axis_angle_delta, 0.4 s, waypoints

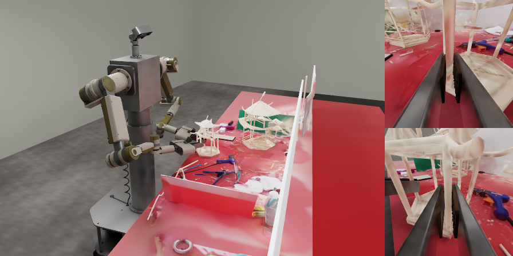R 355 75 86, 61 79 -9, 79 -61 1, 7. L 339 191 64, 97 4 -23, 4 -100 -3, 8. Camera 938 -1679 866, -32 88 -34, 94 34 0

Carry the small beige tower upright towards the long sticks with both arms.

right position: -0.1 0.0 -1.3; rotation: -0.09 0.49 -0.87 0.2; gripper: 0.0
left position: 0.0 0.0 -1.4; rotation: -0.51 -0.56 0.65 0.1; gripper: 0.0
